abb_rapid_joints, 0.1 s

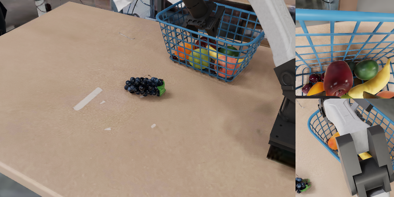R joints -33 140 112 -61 36 69, 347 -302 88, -30 -50 -81, -95 26 19, 74. Camera 20 642 605, 40 -67 -63, -86 -50 -1
MoveAbsJ [-32.7,139.7,111.6,-60.6,35.9,68.9], vmax, fine, tool0;
g_MoveTo 73.6;

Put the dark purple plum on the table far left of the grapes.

MoveAbsJ [-35.0,138.9,107.6,-51.5,32.8,64.6], vmax, fine, tool0;
g_MoveTo 74.0;
